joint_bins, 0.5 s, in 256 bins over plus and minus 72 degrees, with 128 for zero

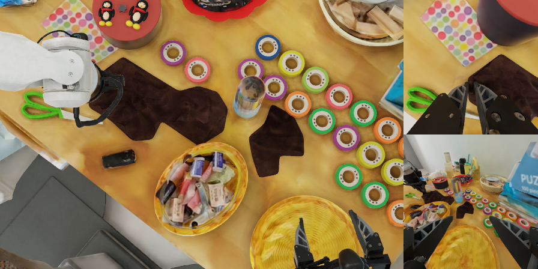R joints -107 -59 124 -112 4 31 74, 372 -303 177, 59 59 -55, 71 -71 -1, 82. L joints 28 -36 3 -108 -148 -8 72, 343 198 17, 11 8 -99, 60 -80 0, 9. Camera 238 -145 1252, 13 9 -99, 58 -81 0

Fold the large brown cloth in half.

128 128 128 128 128 128 128 254 114 131 124 104 133 124 149 0
